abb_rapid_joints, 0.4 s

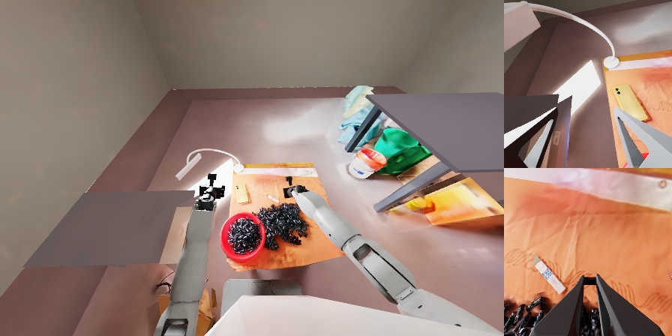R joints -22 -22 39 62 -44 -39 -10, 663 -177 60, 49 14 -86, 20 -98 -4, 18. L joints -5 8 0 -98 -1 39 -1, 607 289 224, 81 9 -58, 1 -99 -15, 89. Torso joints -345. Base. Camera 160 60 938, 64 1 -77, 0 -100 0
T_ROB_R: MoveAbsJ [-22.0,-22.5,39.1,62.4,-44.4,-38.5,-10.2], vmax, fine, tool0;
T_ROB_R: g_MoveTo 18.3;
T_ROB_L: MoveAbsJ [-4.9,7.8,0.4,-97.9,-0.6,39.2,-0.8], vmax, fine, tool0;
T_ROB_L: g_MoveTo 89.3;
Set_torso [-345.0];
Set_base [0.0,0.0,0.0];

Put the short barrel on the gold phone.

T_ROB_R: MoveAbsJ [-23.9,-19.9,43.9,61.9,-44.9,-37.5,-11.4], vmax, fine, tool0;
T_ROB_R: g_MoveTo 0.0;
